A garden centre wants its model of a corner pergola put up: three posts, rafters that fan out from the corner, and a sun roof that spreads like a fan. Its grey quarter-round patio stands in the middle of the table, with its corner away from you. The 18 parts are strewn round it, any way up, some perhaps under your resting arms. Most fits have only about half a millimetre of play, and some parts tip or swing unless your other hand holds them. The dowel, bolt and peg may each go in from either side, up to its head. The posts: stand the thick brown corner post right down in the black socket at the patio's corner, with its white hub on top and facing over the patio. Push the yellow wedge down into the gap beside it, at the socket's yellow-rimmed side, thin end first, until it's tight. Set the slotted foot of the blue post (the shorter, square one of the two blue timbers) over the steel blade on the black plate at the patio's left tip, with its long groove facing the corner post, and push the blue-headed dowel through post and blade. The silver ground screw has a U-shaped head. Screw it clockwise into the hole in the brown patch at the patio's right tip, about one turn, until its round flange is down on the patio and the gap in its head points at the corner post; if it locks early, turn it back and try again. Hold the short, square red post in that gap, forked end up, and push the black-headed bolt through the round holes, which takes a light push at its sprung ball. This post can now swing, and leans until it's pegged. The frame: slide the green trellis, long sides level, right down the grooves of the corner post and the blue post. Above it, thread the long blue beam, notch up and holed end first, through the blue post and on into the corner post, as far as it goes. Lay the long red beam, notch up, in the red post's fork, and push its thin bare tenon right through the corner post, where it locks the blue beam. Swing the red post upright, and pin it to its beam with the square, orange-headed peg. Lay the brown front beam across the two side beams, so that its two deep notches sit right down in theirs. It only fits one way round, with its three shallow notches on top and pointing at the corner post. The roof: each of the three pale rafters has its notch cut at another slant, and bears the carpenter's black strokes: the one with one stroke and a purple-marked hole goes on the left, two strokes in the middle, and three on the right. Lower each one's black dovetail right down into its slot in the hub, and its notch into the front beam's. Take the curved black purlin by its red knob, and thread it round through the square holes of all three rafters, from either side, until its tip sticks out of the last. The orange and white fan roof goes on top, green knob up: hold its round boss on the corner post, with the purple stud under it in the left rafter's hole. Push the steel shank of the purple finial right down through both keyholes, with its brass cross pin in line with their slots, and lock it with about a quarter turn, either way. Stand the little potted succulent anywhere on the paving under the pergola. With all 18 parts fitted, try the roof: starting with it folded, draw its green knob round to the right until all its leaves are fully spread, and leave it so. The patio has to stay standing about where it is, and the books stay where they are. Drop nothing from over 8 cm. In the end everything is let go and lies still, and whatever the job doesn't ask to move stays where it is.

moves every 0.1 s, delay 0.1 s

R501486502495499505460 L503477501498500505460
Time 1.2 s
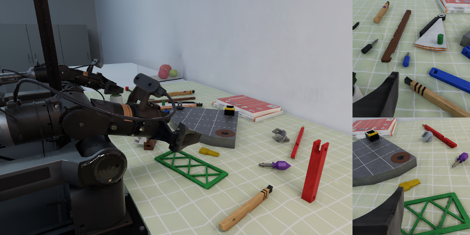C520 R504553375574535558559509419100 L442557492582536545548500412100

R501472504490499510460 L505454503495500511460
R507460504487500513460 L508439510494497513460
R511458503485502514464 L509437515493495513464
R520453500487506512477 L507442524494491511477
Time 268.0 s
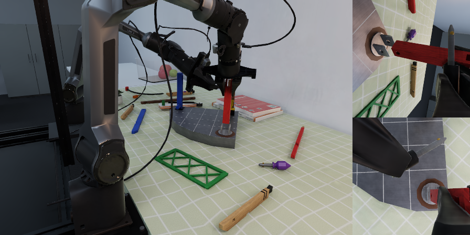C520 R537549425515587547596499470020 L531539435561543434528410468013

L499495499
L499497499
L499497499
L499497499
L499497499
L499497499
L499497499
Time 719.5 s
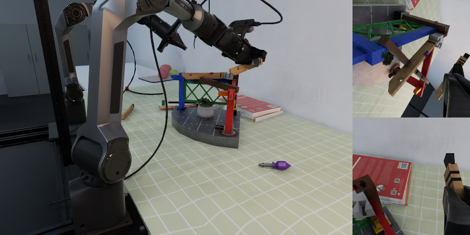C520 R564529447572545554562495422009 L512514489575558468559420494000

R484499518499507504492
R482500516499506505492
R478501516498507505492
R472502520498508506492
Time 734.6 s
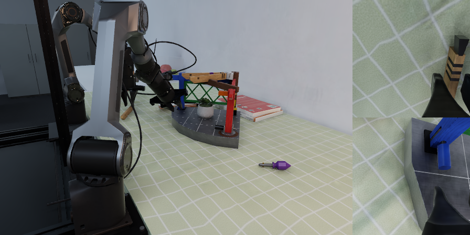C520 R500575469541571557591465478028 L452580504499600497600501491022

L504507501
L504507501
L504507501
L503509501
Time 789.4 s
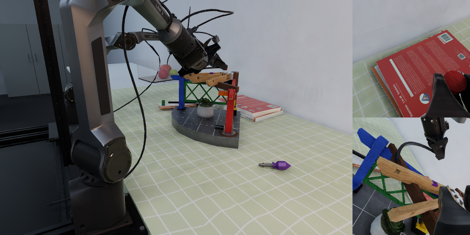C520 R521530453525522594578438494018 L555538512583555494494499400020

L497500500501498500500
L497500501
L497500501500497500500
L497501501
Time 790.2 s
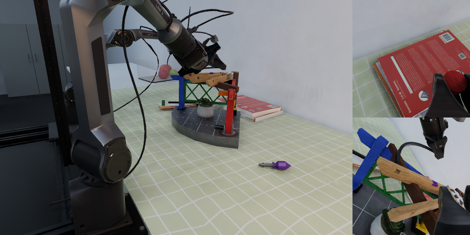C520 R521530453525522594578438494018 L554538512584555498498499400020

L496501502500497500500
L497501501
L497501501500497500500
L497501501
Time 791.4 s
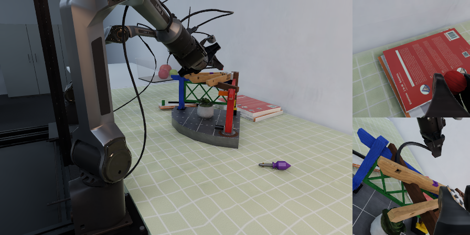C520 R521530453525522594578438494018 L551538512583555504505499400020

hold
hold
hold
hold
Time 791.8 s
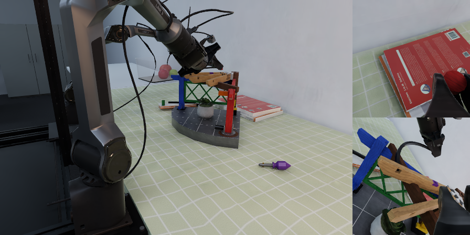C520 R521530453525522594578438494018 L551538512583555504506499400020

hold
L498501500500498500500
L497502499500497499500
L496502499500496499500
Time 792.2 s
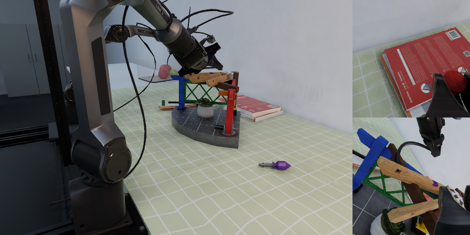C520 R521530453525522594578438494018 L550538512583555505507499400020

L495501499500496499500
L495499500500496500500
L495499500501496500500
L495499500501496500500
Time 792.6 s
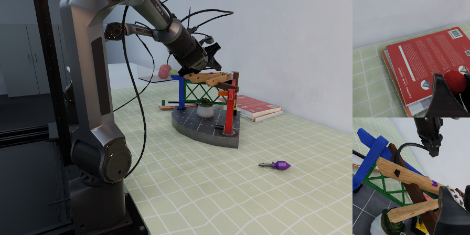C520 R521530453525522594578438494018 L549539511583555508511499401020

L495500500500496499500
L495500500500496499500
L495499500500496499500
L495499500500496500500
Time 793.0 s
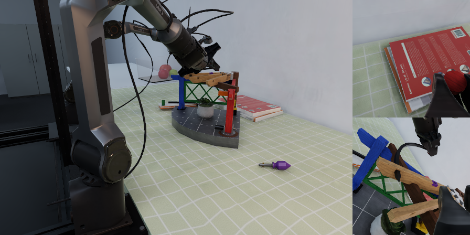C520 R521530453525522594578438494018 L547539511582555513516499401020

L495499499501496500500
L495499499501496500500
L495500499500496499500
L495499499500496499500
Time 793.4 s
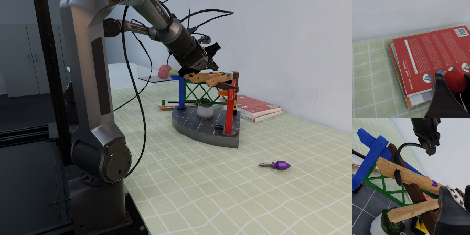C520 R521530453525522594578438494018 L545539511581556517520499402020

L495500499500496499500
L495499499500496500500
L495499499500496500500
L495499499501496500500
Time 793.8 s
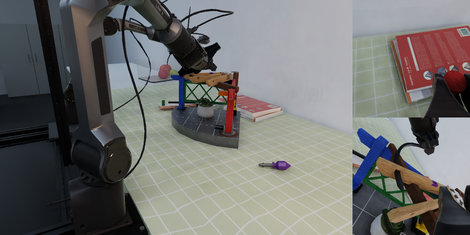C520 R521530453525522594578438494018 L543539510581556520525499403020

L495499499501496499500
L497499499
hold
hold
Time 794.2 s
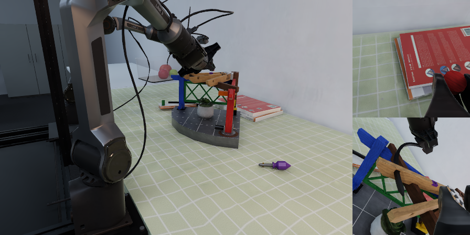C520 R521530453525522594578438494018 L542539510580555524529499404020

hold
hold
L499500500500499500500
L498500499500498500500
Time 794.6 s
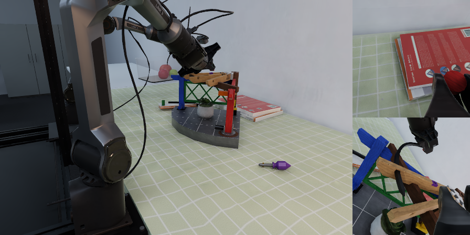C520 R521530453525522594578438494018 L542538510580555524529499404020

L497500498501497500500
L497500498501497499500
L497500498501497499500
L496501499500497500500
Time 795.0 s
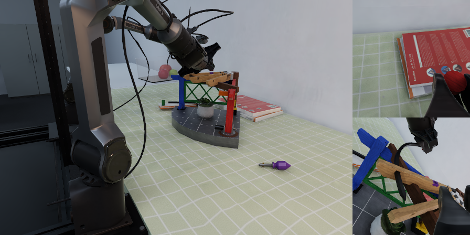C520 R521530453525522594578438494018 L541538509579554527532500405020

L496502498
L496503498499497501500
L496503498500497501500
L496502498500497501500
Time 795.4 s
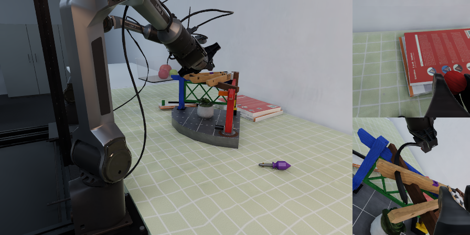C520 R521530453525522594578438494018 L540538509579554530535500406020

L495503499500496501500
L495504499499496501500
L494504499499496502500
L494504499499496502500
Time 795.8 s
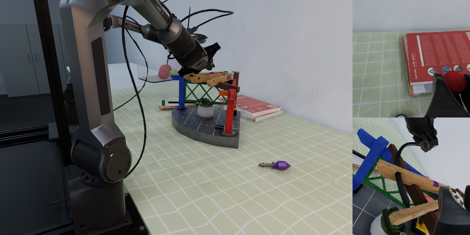C520 R521530453525522594578438494018 L539538508579553532538500407020

L494504499499496502500
L494504500500496502500
L493504500500496502500
L493504501500496502500
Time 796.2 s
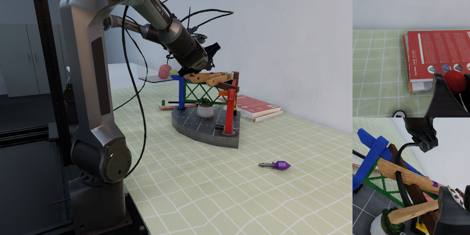C520 R521530453525522594578438494018 L538538507578553534541499409020

L494504500500495502500
L494503501500495502500
L493503501500495502500
L493504501500496502500
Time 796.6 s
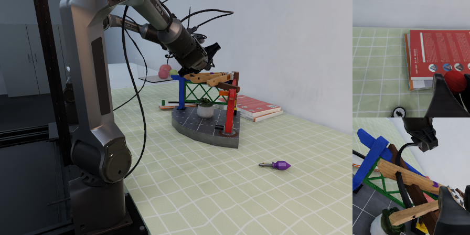C520 R521530453525522594578438494018 L537538506576553537544499410020

L494504501500496502500
L496503502500497502500
L497503503501498502500
L497503504
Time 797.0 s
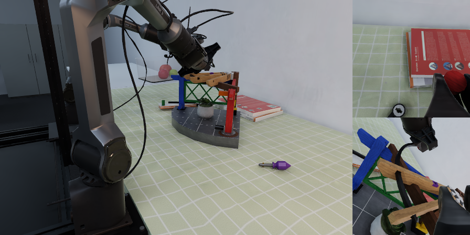C520 R521530453525522594578438494018 L536538506576553538546499411020

L497503503
L497503503
L497503503
L497503503
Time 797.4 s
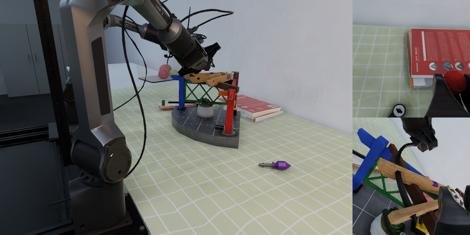C520 R521530453525522594578438494018 L536538506576553538546499411020

L497503503
L497503503
L497503503
L497503503
L498503503
L498502502
L499502502
L499502502
L499502502
L499502502
L499502502
L499502502
L499502502
L499502502
L499502502
L499502502
L499502502
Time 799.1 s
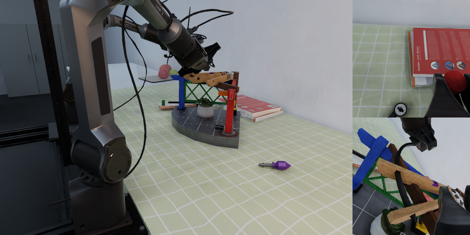C520 R521530453525522594578438494018 L536538506575554539546500411020

hold
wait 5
L498501500499499501500
L497500499499498501500
L496500498499497500500
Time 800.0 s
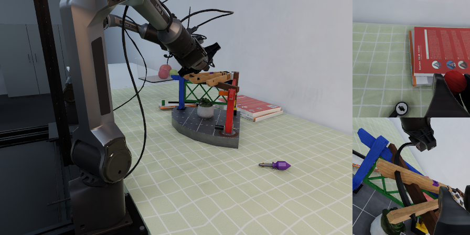C520 R521530453525522594578438494018 L535538507574554540547500412020

L495499497499496500500
L495498497499496499500
L495498497499496499500
L495499496499496499500
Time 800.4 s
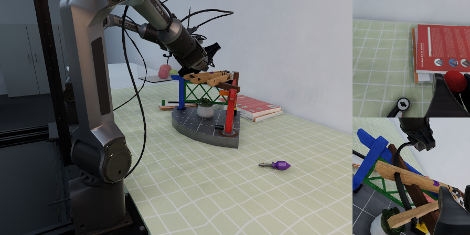C520 R521530453525522594578438494018 L534539506572555542550501413020

L495499496499495499500
L495500494498495499500
L494501493498495500500
L493502492498496500500
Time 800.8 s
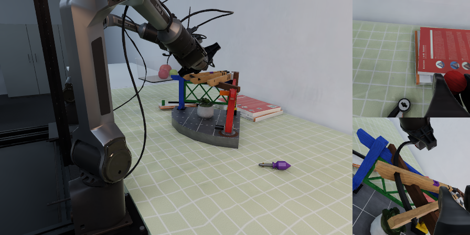C520 R521530453525522594578438494018 L534537506572553545553501415020

L492503492497495501500
L492505491497495501500
L491506490497495501500
L490507489497494502500
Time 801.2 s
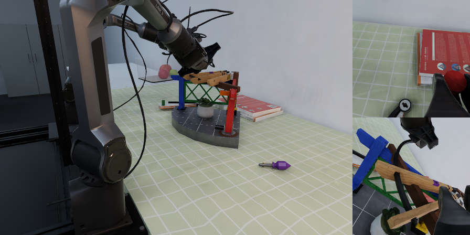C520 R521530453525522594578438494018 L533536506571552548555501417020

L490508488497494502500
L489508487497495502500
L490508486497495502500
L490509485497496502500
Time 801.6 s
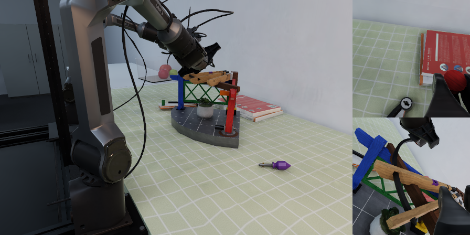C520 R521530453525522594578438494018 L532536506569551552560501420020

L490509484497496503500
L490509483497496503500
L490509482497496503500
L491509482497497502500
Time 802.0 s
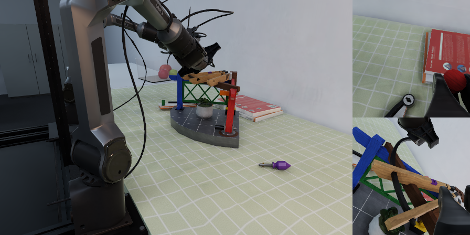C520 R521530453525522594578438494018 L531536506566551555564501423020

L492508481497497502500
L493509481497499502500
L494509481497500502500
L496509482497501502500
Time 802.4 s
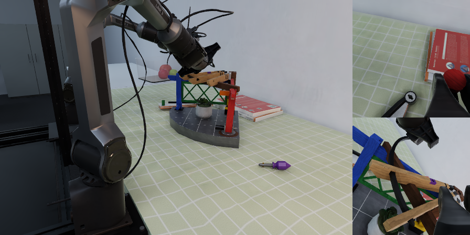C520 R521530453525522594578438494018 L530536506564551558567501426020

L496509482497501503500
L496509482497501503500
L496509482497501502500
L496509482497501502500
L497509482497502502500
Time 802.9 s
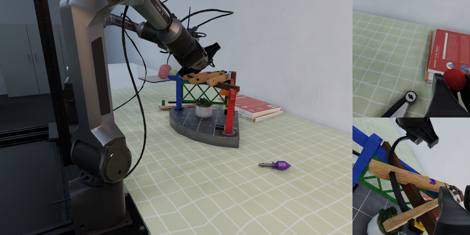C520 R521530453525522594578438494018 L529536506563551558567501426020

L497509482497502502500
L497509482497502502500
L496509482497502503500
L496509482497502502500
L497509482497502502500
L500500500500500500500
hold
L500501498
L500501497
L500502497
L500502498499501500500
L501502499498502500500
L502503499498504501500
L502504499498505501500
L503503497498506501500
L503502496498506500500
L503502496499507501500
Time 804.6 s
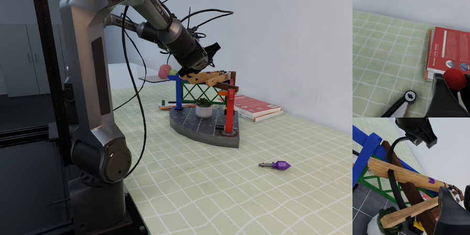C520 R521530453525522594578438494018 L530537507564553555565500424020

L503501496499507501500
L503501496499507501500
L503501496499507500500
L503500496499507500500
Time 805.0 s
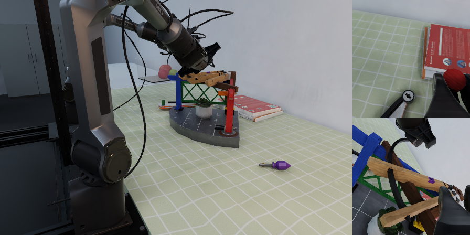C520 R521530453525522594578438494018 L530537506567554551561500421020

L504500496499507500500
L504500496499507500500
L504499496499507500500
L504499496499507500500
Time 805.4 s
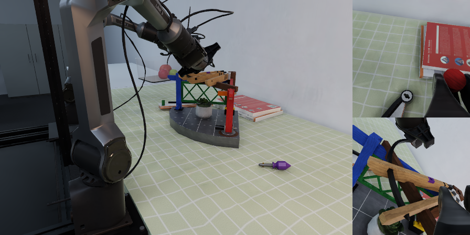C520 R521530453525522594578438494018 L531538506568555548558499418020

L504499496499507500500
L504498496500506499500
L503497496500504499500
L503497496500503498500
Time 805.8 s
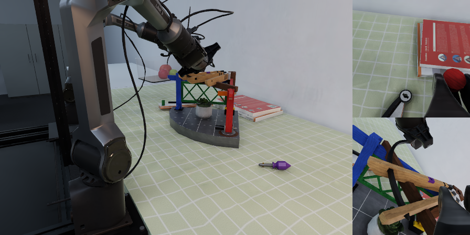C520 R521530453525522594578438494018 L531539506569557544554499416020

L502497496500503498500
L502497496500503498500
L502497496
L502497497
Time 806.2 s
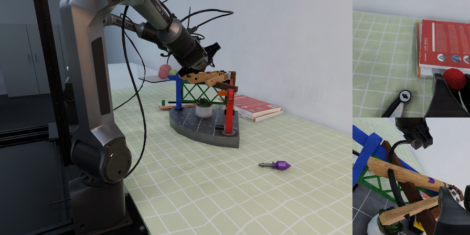C520 R521530453525522594578438494018 L531539506570557544554499416020

L502497497
L502496497
L502497497
L502497497
L502496496
L502496496
L502497497
L502496497
L502496497
L502497497
L502497497
L502496496
L502496496
L502497497
L502496497
L502496497
L502497497
L502496497
L502497497
L502496497
L502496497
L502496497
L502497497
R517489509500507501482 L502496497
R534478518500515502482 L502496496
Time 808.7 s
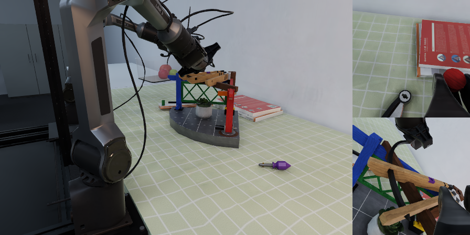C520 R522529453525522594578438493011 L531539506570556543553499415020

R543473522500520506495 L502496496
R544479522499522509500 L502496497
R539489520497521513500 L502497497
R535496518496519515500 L502496497
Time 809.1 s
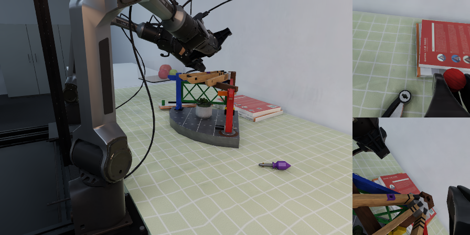C520 R535518460544522587577441476000 L531539506570556543553499415020

R530504515495517518500 L502496497
R527510513495516520500 L502497497
R522516512495514521500 L502496497
R519520512495512521500 L502496497
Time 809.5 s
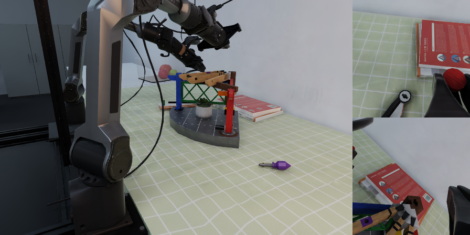C520 R545516466555533577581455462000 L531539506570556543553499415020

R513524512494510521500 L502497497
R509525512494508522500 L502497497
R502527512494506523500 L502496497
R497527513494504524500 L502496497
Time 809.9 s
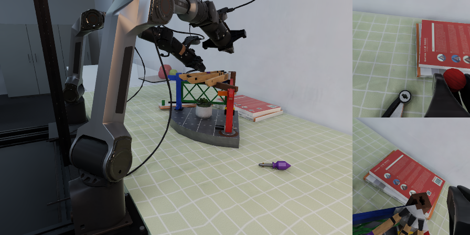C520 R549521469555547569584470454000 L531539506570556543553499415020

R492526511494502522500 L502497497
R490523509495500518500 L502497497
R491520507495500515500 L502496497
R494515505496500511500 L502496497
